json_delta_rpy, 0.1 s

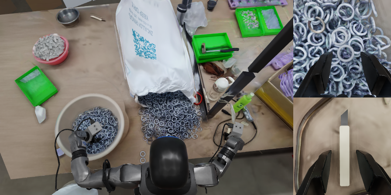R 212 -380 12, 45 -15 -88, -35 -94 -2, 37. L 200 338 79, 24 -35 -91, -81 -59 2, 42. Camera -6 60 1084, 39 2 -92, 0 -100 -2

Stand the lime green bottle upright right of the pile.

{"right": {"position": {"x": 0.4, "y": -0.3, "z": 0.1}, "grip": 0.51}, "left": {"position": {"x": 0.9, "y": -0.1, "z": 0.5}, "grip": 0.54}}
